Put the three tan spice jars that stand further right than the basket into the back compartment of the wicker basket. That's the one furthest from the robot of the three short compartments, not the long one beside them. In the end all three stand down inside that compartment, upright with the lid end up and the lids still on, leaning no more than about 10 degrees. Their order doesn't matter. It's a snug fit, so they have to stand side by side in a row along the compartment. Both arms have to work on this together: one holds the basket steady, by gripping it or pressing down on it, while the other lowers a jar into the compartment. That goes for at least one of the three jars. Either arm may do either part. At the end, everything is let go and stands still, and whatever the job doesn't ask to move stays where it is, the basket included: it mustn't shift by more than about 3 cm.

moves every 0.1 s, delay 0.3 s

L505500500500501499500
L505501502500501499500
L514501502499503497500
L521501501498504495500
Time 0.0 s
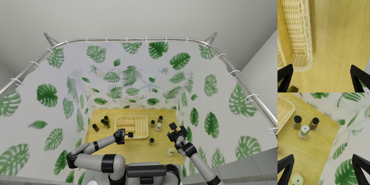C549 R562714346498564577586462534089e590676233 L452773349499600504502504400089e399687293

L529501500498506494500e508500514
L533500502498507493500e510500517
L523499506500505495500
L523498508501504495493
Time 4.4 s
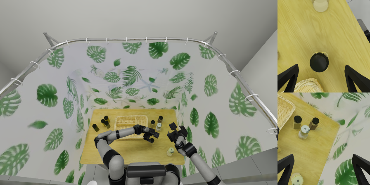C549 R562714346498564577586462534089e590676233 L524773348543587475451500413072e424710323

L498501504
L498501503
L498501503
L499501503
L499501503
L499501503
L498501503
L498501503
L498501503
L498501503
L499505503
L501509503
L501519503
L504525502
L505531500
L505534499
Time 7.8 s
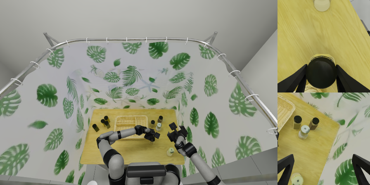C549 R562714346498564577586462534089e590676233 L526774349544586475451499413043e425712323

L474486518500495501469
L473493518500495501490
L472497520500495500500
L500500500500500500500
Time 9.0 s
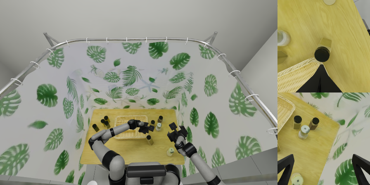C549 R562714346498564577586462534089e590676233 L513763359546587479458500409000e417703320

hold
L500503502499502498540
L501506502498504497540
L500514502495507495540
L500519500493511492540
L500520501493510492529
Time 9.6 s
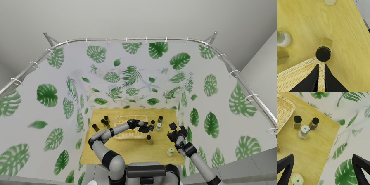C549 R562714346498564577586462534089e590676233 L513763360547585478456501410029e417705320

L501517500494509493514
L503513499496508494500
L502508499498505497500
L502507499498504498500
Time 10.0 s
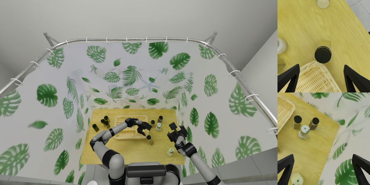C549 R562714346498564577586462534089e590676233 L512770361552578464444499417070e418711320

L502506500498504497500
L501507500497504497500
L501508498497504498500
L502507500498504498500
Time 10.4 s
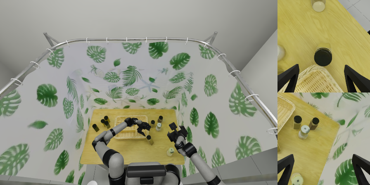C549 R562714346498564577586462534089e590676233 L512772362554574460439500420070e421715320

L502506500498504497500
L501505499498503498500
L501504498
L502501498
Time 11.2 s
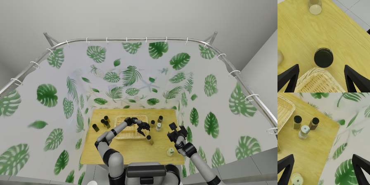C549 R562714346498564577586462534089e590676233 L513775362554570454435500424070e423719321

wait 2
L501505498
L502509497
L506516493
L509521491
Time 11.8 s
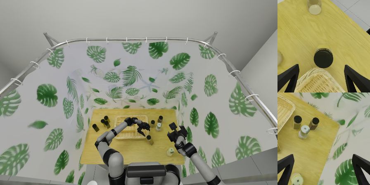C549 R562714346498564577586462534089e590676233 L513776362554570453434500425070e424720321

L512527488
L512529487
L510523490
L508516493
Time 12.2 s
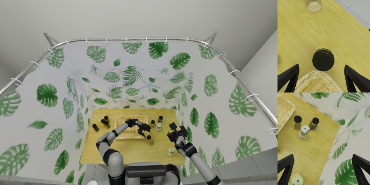C549 R562714346498564577586462534089e590676233 L515783360553570453434500425070e425723321

L505508497500500499460
L503503498500500499460
L502501498500500500460
L501501499500500500460
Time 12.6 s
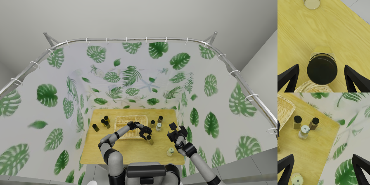C549 R562714346498564577586462534089e590676233 L518790357554570453434500425057e428727321

L501501499500500500460
L501501499500500500460
L501497499
L501492499501499500490
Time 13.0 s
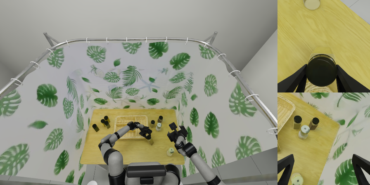C549 R562714346498564577586462534089e590676233 L518790357554570453434500425043e428727321

L500484498501499501490
L502474499502499501490
L501463503503498501490
L501458503503497502490
L497456505504496503490
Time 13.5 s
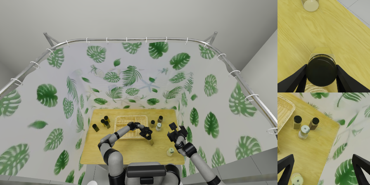C549 R562714346498564577586462534089e590676233 L518786355552571453434499425043e426724321

L492456508504495504490
L479462517504492506490
L469469524505489507490
L465481528505488507490
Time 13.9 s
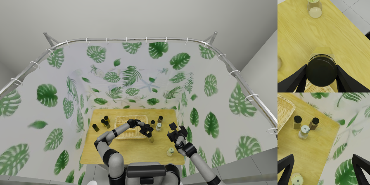C549 R562714346498564577586462534089e590676233 L517770357551575458438499422043e421715321

L468491525504490506490
L471497522503491505490
L482497515502494503490
L481496518503493503490
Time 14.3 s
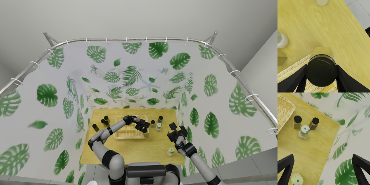C549 R562714346498564577586462534089e590676233 L503763366548582469449497414043e416706319

L474498522503491504490
L469497527504490505490
L477497520504492504490
L480497518504493504490
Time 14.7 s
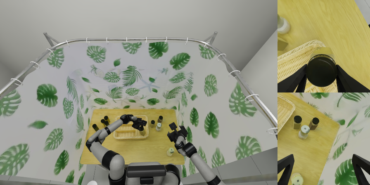C549 R562714346498564577586462534089e590676233 L496763370547584474456496410043e413703317

L475498521503492505490
L470497526504491505490
L479496519503493504490
L479497518503493504490
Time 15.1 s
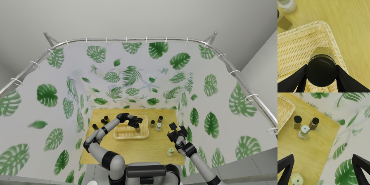C549 R562714346498564577586462534089e590676233 L486764377543588481466496406043e412700315

L475498522503492504490
L469497526504491504490
L479496518503494503490
L480496517503495502490
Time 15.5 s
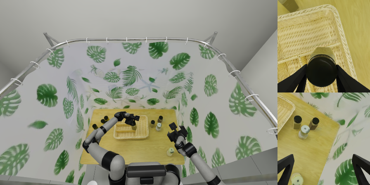C549 R562714346498564577586462534089e590676233 L476765385540591487476496403043e411699315

L475497522503493503490
L468498526502492503490
L481498516501495502490
L482498515501496501490
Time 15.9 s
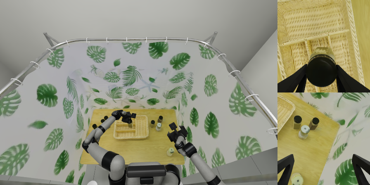C549 R562714346498564577586462534089e590676233 L466765392536593493485498401043e411699315

L482499517501496500490
L477499520501495500490
L479500515500496500490
L485500512500497500490
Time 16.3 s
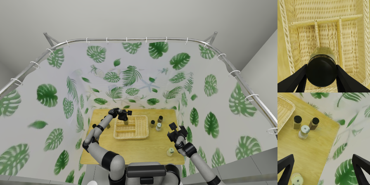C549 R562714346498564577586462534089e590676233 L457765399535594497493500400043e411699315

L490500509501498499490
L493499508
L493498508501499500490
L493498506500498500490
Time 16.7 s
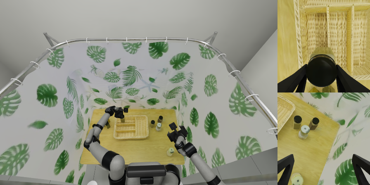C549 R562714346498564577586462534089e590676233 L448766404534594499499500400043e413700317

L496496505
L497496505
L497498505501499500490
L497498505
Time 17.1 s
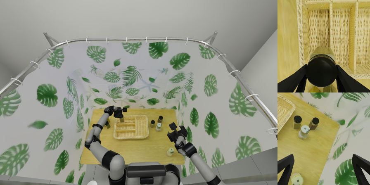C549 R562714346498564577586462534089e590676233 L445767406535594500501499400043e413701318

L496497505
L498497504
L500497502
L502496502
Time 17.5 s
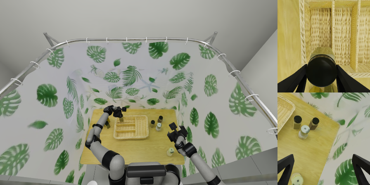C549 R562714346498564577586462534089e590676233 L444767407534594500501500400043e414701318

L501496502
L500496502
L500496502
L501496502
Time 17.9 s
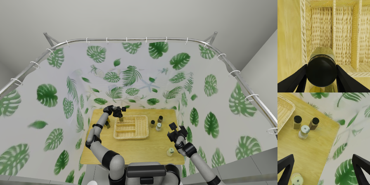C549 R562714346498564577586462534089e590676233 L444767408534594500502500400043e414701319

L500497501
L500498501
L501498501
L500498501
L500498501
L500498501
L500498501
L500498501
L501498500
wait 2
L499502501
L498506502
L497512502
L497518502
L499526501
L501530500
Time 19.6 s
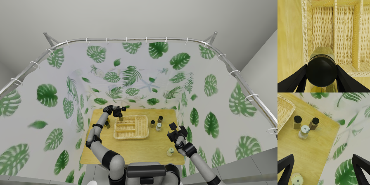C549 R562714346498564577586462534089e590676233 L443768409534594501501501400043e415703319

L503521500
L502516501
L501514503
L501515502
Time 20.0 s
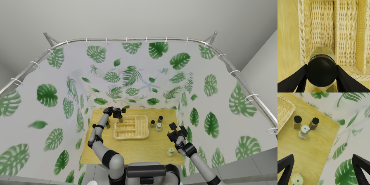C549 R562714346498564577586462534089e590676233 L442778408534594499501498400043e416706320

L502512501
L501511500
L500509501
L501508501
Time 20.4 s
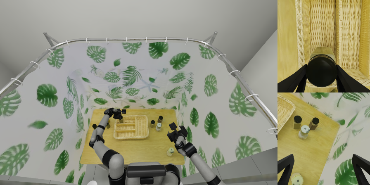C549 R562714346498564577586462534089e590676233 L442782409534594500501499400043e417709321

L501507502
L501507502
L501507502
L501506502
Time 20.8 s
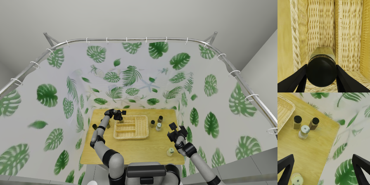C549 R562714346498564577586462534089e590676233 L442785408534594500501499400043e418711321

L501504501
L501503501
L501502501
L501502501
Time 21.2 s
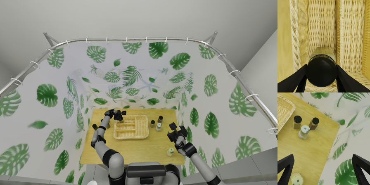C549 R562714346498564577586462534089e590676233 L442787409534594500501499400043e419711322

L501502501
L501502501
L500502501
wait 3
L500501500500499500519
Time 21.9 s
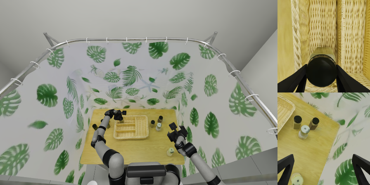C549 R562714346498564577586462534089e590676233 L443787409534594500501500400043e419712322

L500500500500499500519
L500500500500500500517
hold
hold
hold
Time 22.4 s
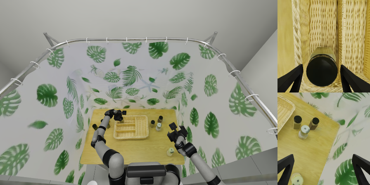C549 R562714346498564577586462534089e590676233 L442787409534594501501501400060e419711322

hold
L499497499
L498493499
L495486499499500500505
L493479499499500500505
L492472498499500500508
L494469498500500500506
L509475496499499500505
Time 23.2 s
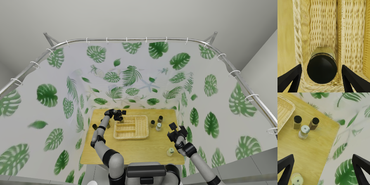C549 R562714346498564577586462534089e590676233 L441783409535594501501500400064e418710321

L523483492
L533493491499499500500
L538499492
L537501493500498500500
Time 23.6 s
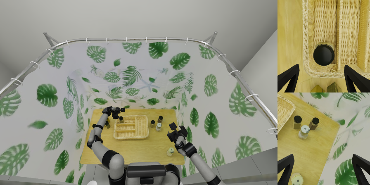C549 R562714346498564577586462534089e590676233 L442773409534594502504500400070e415705319

L539501493
L541500494500499500500
L540500494
L540501493499499499500
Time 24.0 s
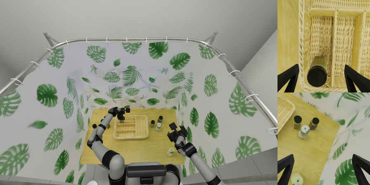C549 R562714346498564577586462534089e590676233 L457773406534594502507500400070e417704320

L540501493499498499500
L540501493
L541500492500499500500
L541500492
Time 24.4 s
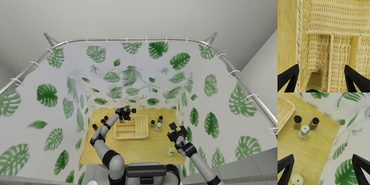C549 R562714346498564577586462534089e590676233 L471773405534594503510500401070e421706323

L541501492500499499500
L541501492
L540502491499499500500
L541502491
